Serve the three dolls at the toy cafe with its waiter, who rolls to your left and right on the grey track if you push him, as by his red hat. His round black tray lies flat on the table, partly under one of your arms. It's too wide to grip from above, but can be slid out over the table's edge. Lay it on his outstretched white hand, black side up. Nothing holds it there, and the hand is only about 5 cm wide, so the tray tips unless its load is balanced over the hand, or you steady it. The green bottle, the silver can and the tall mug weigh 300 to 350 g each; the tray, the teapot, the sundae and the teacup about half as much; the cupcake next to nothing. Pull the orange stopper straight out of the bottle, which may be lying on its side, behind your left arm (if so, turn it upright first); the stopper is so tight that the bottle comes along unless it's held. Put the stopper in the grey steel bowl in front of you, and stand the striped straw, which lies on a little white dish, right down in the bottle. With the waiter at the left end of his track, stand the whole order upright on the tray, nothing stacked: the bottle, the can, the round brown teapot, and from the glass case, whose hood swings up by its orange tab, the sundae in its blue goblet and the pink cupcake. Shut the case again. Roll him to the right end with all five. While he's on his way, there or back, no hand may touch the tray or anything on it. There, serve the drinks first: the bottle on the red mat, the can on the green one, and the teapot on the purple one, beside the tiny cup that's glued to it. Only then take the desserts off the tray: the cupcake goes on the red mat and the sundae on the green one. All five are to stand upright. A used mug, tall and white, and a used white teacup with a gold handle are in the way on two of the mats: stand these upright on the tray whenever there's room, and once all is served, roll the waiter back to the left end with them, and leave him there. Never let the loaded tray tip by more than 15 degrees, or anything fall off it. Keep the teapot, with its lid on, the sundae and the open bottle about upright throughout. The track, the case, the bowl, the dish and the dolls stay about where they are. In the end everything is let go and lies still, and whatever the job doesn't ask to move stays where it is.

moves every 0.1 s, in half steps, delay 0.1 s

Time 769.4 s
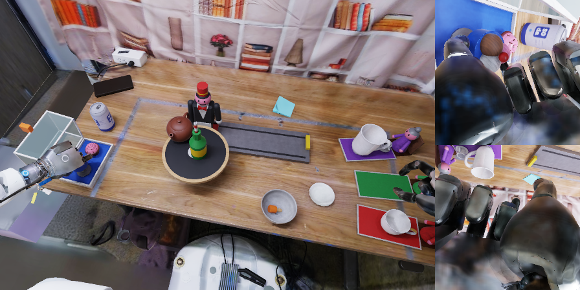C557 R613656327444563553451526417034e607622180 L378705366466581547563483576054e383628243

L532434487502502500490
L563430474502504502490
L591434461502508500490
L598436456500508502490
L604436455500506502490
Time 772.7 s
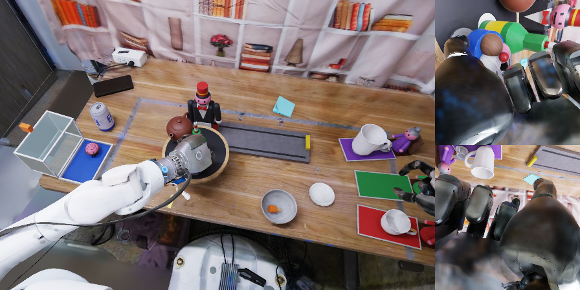C557 R613656327444563553451526417034e607622180 L481675353474580553575482563054e384631260

L499510496
L500504498
hold
hold
hold
L500502498498500500527
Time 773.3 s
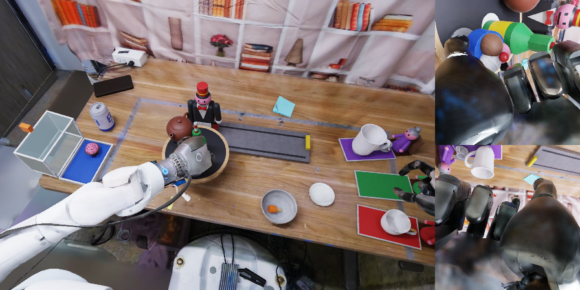C557 R613656327444563553451526417035e607622180 L481677353474581553575482563054e384631259

L500502498498500500527
L500500500500500500521
hold
hold
hold
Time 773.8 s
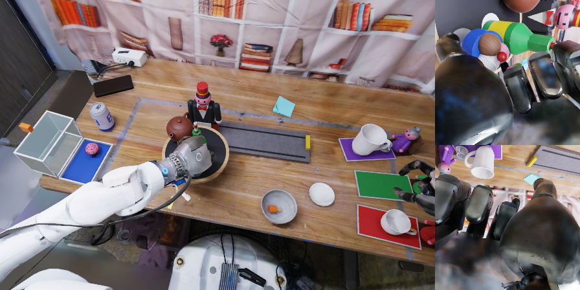C557 R613656327444563553451526417035e607622180 L481677353474581553575483564075e384631259

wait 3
L500478500
L500456500
L499420506
L497398507
L462402514504500501500
L428416517502498502500
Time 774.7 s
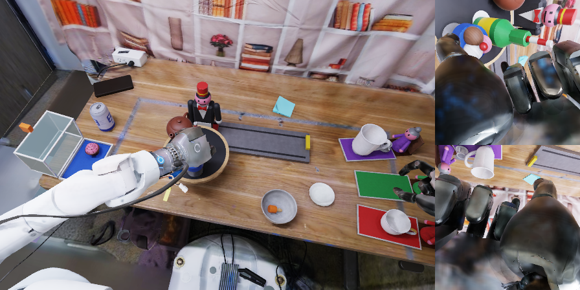C557 R613656327444563553451526417035e607622180 L480663351475583550575484564075e383628261

L392474519498492502500
L373522518498490502500
L368554510492490501500
L368558508490492502500
L369558516492492501500
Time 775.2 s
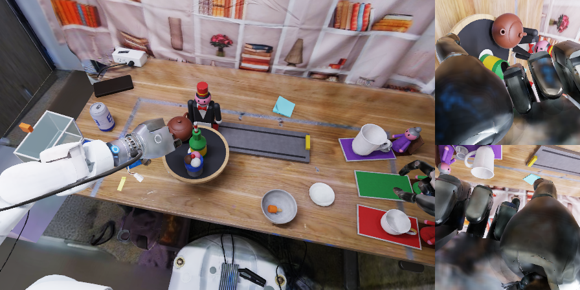C557 R613656327444563553451526417035e607622180 L458662354473584548574486566075e383629247

L372558522492490501500e508510474
L377558531492490501500
L381554539492492501500
L384550550492494501500
L385550556494492501500
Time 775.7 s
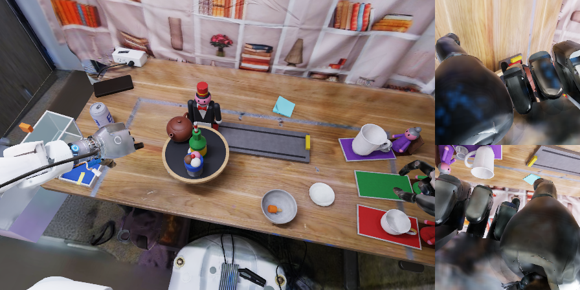C557 R613656327444563553451526417035e607622180 L425678361469587540570492571075e384629244

L392550563494492501500
L397552567492494499500
L398550573492494501500
L396552573492494501500
L405548567494494501500
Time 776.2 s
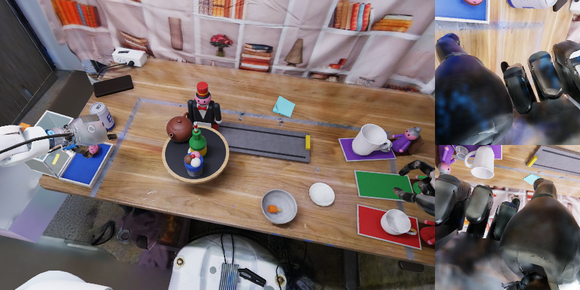C557 R613656327444563553451526417035e607622180 L399691377467589533567497574075e381624259

L409544565494494501500
L442542543496496501500
L468540527
L492524513
L499508506
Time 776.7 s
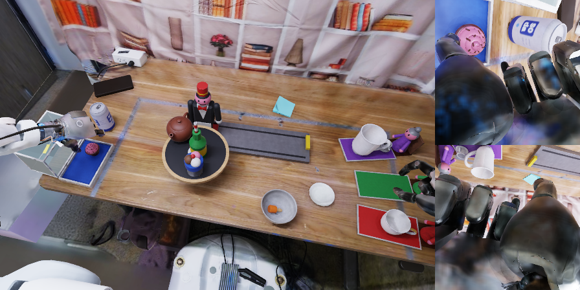C557 R613656327444563553451526417035e607622180 L383702387466590529565500576075e383621276

L499496506
L499496504
L499498504
L499498504
hold
hold
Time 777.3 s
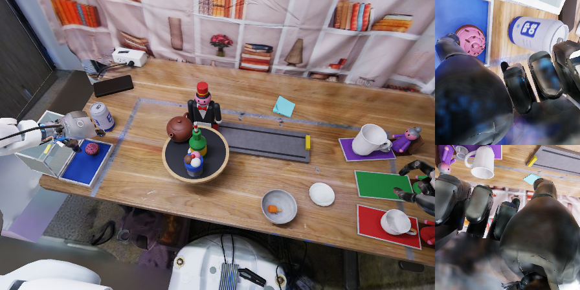C557 R613656327444563553451526417035e607622180 L383703387466590529565500576075e384621277

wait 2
L500516500
L500530500
L502534498
L502528498
L500520500500498500500
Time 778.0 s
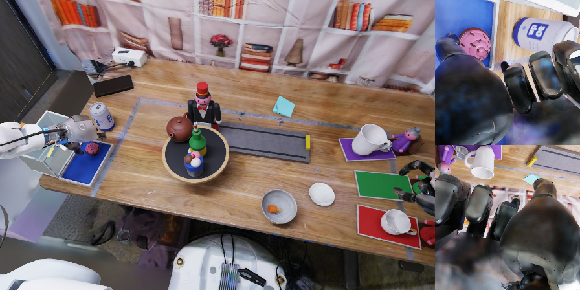C557 R613656327444563553451526417035e607622180 L383707387466589529565500576075e385623277

L500518500
L500516500
L502516500
L502516500
L502512500
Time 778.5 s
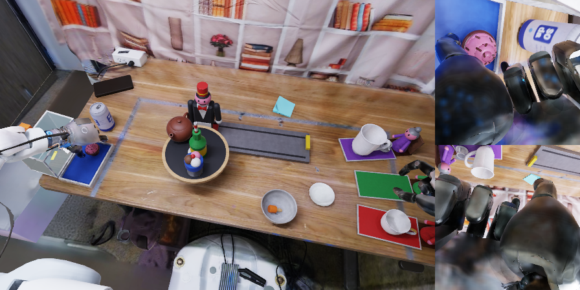C557 R613656327444563553451526417035e607622180 L383712387465589529564500577075e386625278

L500506500
hold
hold
hold
hold
L502500500500500500460
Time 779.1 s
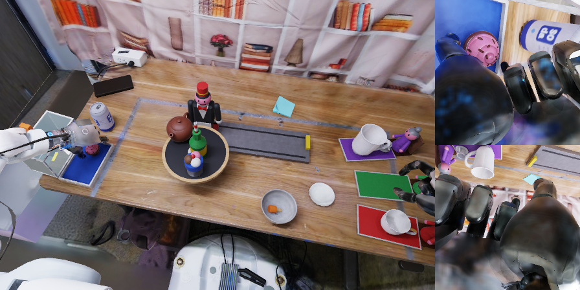C557 R613656327444563553451526417035e607622180 L383713387466589529564500577075e386626278

L502500500500500500460
L502500500500500500460
L500500500500500500460
L500500500500500500460
L500500500500500500460
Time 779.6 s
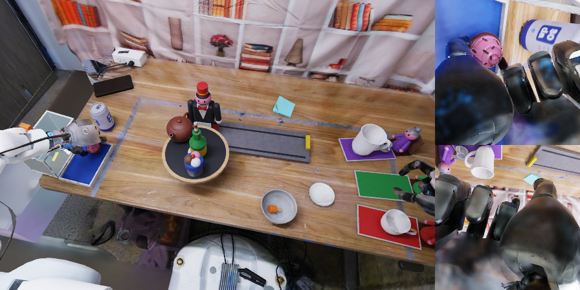C557 R613656327444563553451526417035e607622180 L383713387466589529564500577049e386626278

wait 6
L502478500
L502454500
L530432495
L559426489
L588426478500500502490
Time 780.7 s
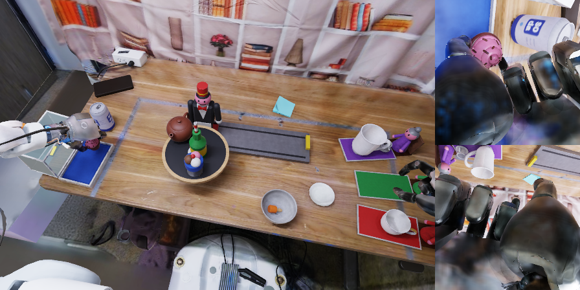C557 R613656327444563553451526417035e607622180 L387703387466590528563499578049e384623275

L595428475
L601428474
L602426478500500502490
L602424480
L602424482
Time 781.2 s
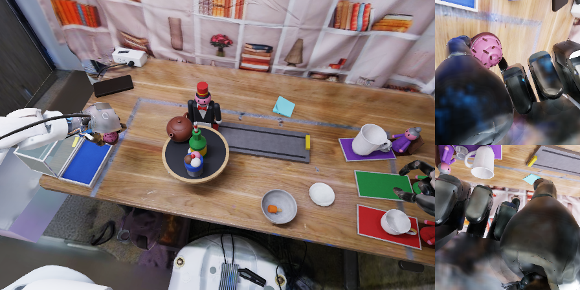C557 R613656327444563553451526417035e607622180 L409687382465590527561501579049e382624266

L602424482502500500490
L602426482
L602424482
L604424482502500502490
L604424482
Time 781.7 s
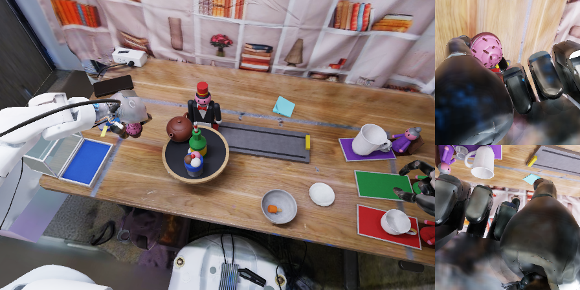C557 R613656327444563553451526417035e607622180 L436667377465590526560501580049e382622268

L604424482
L605424484502500502490e510478561
L605424484e518484574
L613418482
L609416485504502501490
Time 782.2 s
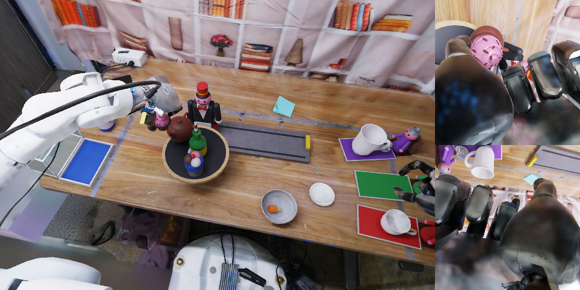C557 R613656327444563553451526417035e607622180 L461650371464590524558502581049e385616282

L607416485
L613416482504502499490
L619432481e569470615
L624452479504502499490e557414604
L589516484
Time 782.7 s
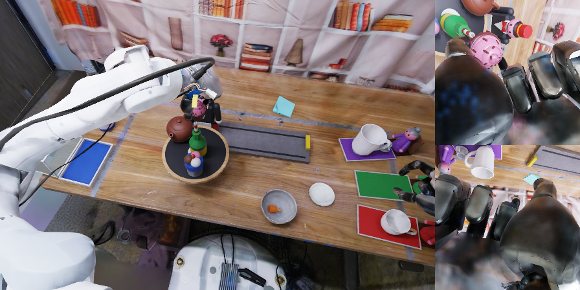C557 R613656327444563553451526417035e607622180 L488633367464590524557501582049e397613306

L563568486
L532610483e506520501
L512620484e487516482
L495618491
L498620490
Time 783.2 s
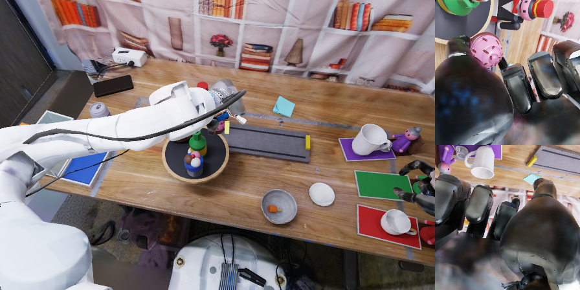C557 R613656327444563553451526417035e607622180 L499650366464589527557498582049e401612312

L496622488
L494620489
L494600489
L495582491
L497546494
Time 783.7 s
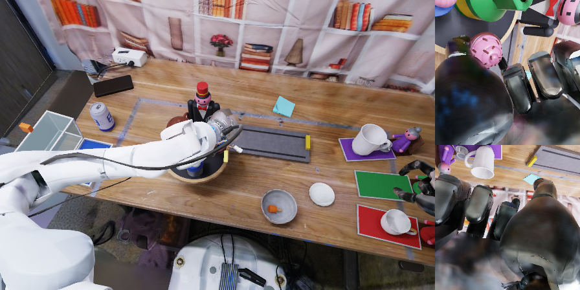C557 R613656327444563553451526417035e607622180 L499675365463589526557499582049e400622307

L497520494
hold
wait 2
L497508496
L495514495
L495520493
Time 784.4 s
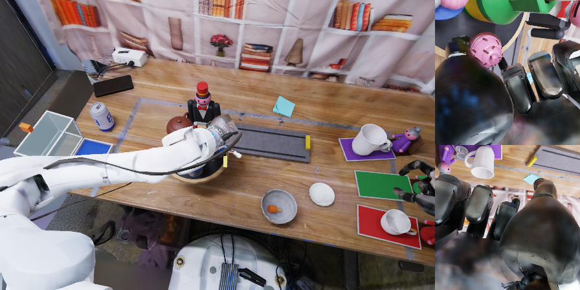C557 R613656327444563553451526417035e607622180 L498679365463589526557500582049e400624305

L497518496
L498518498
L498518498
L500518498
L500514498
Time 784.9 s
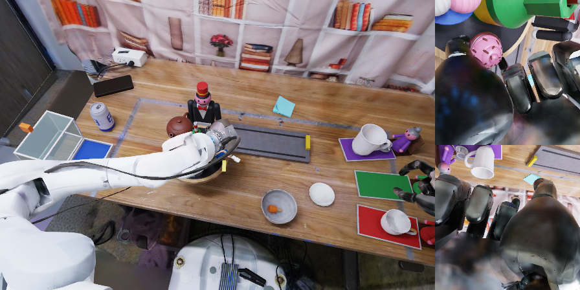C557 R613656327444563553451526417035e607622180 L498683364463589526557500582049e400625304

L498508500
hold
hold
hold
L498502498502500500515
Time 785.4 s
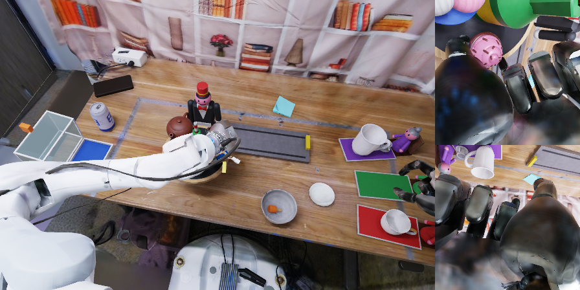C557 R613656327444563553451526417035e607622180 L498684364463589526557500582049e400625304

L498502498502500500515
L499502496500500500514
hold
hold
hold
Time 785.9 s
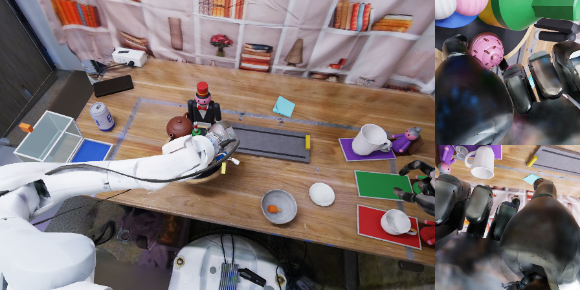C557 R613656327444563553451526417035e607622180 L497684364463589526557500582057e400625304

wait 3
L500478500
L500454500
L501414508
L502386510
L502362514
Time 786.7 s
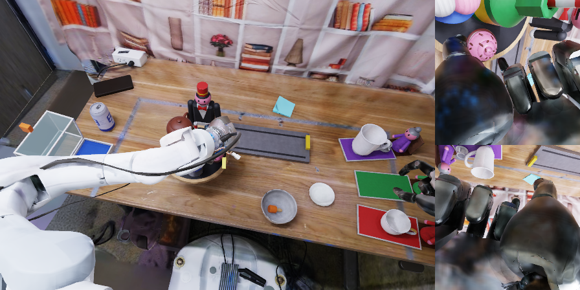C557 R613656327444563553451526417035e607622180 L497675362463590524557502582057e399621306

L502352514
L479352520508498499500
L457358523508496501500
L414402530509494503500e440408451
L385440530509492503500e421408407
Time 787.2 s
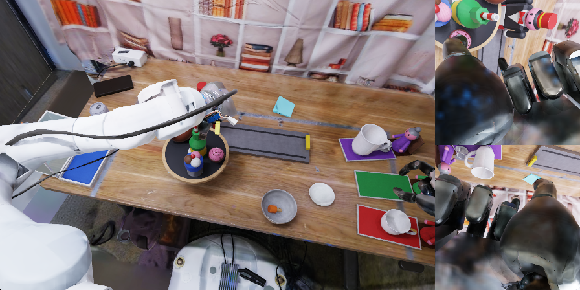C557 R613656327444563553451526417035e607622180 L491646363462590523556502583057e396606307

L365486527507488505500
L366510525507490505500
L363530517503490508500
L349538518501490506500e479630390
L311544521501486506500e485662377
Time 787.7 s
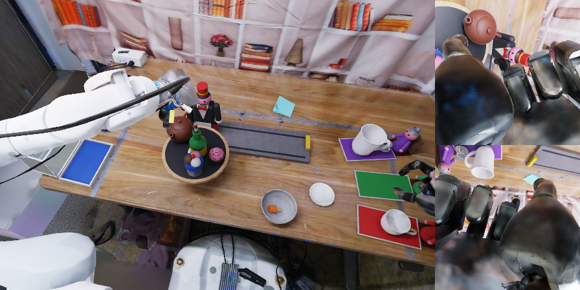C557 R613656327444563553451526417035e607622180 L469643369459587526553500585057e383597287

L267552524501478506500e486666358
L225560525499472508500e486650344
L196570523497466509500e488624344
L191576516496466511500e492592358
L222572507495470509500e497560387
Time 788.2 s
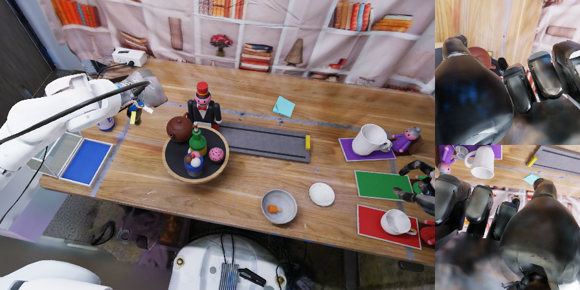C557 R613656327444563553451526417035e607622180 L440649376455585528549498587057e382618274

L298554503496478503500
L362532511500488502500
L365532515501488504500
L367532517500488502500
L367532515500488502500
